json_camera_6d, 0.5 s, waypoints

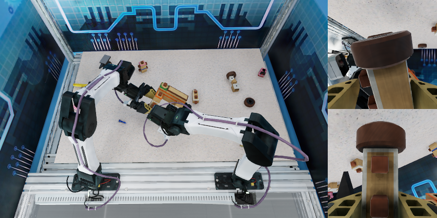R 49 10 903, 9 -30 95, -86 -51 -8, 31. L -46 -20 900, 81 50 32, 30 -81 51, 57. Camera 933, -2 -49 -87
{"right": {"position": [0.049, 0.010, 0.903], "rotation": [-0.506, 0.807, 0.304, -0.858, -0.507, -0.082], "gripper": 0.031}, "left": {"position": [-0.046, -0.020, 0.900], "rotation": [-0.509, 0.314, 0.801, 0.297, -0.810, 0.506], "gripper": 0.057}}

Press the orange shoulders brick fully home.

{"right": {"position": [0.078, -0.010, 0.908], "rotation": [-0.537, 0.771, 0.343, -0.830, -0.555, -0.052], "gripper": 0.018}, "left": {"position": [-0.054, 0.001, 0.890], "rotation": [-0.550, 0.386, 0.740, 0.300, -0.736, 0.607], "gripper": 0.056}}
